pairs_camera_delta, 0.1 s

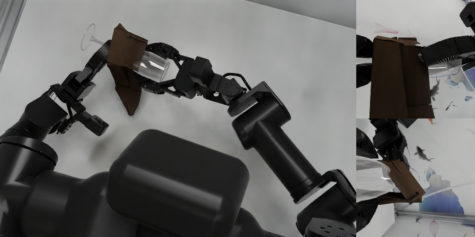R -92 -140 1135, -90 -34 27, 39 -91 16, 69. L -168 -179 1133, 66 -72 -23, 15 -17 97, 8. Camera 1301, 0 -18 -98

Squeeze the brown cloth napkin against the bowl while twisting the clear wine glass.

R: position x=-2 y=+1 z=-2 rotation rx=+0.2 ry=-0.3 rz=-0.2 grip=-2 | L: position x=-2 y=+2 z=-2 rotation rx=-12.9 ry=-5.1 rz=+0.9 grip=-8
